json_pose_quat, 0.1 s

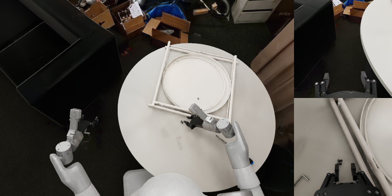R 410 -222 56, 45 48 -76, 74 -67 1, 26. L 457 326 136, 77 -23 -59, -26 -97 4, 71. Camera 128 49 1113, 39 -4 -92, -11 -99 0
{"right": {"position": [0.410, -0.222, 0.056], "rotation": [0.137, -0.857, -0.380, -0.321], "gripper": 0.026}, "left": {"position": [0.457, 0.326, 0.136], "rotation": [0.074, 0.886, -0.109, 0.444], "gripper": 0.071}}

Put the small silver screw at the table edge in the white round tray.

{"right": {"position": [0.402, -0.219, 0.048], "rotation": [0.143, -0.856, -0.387, -0.312]}}
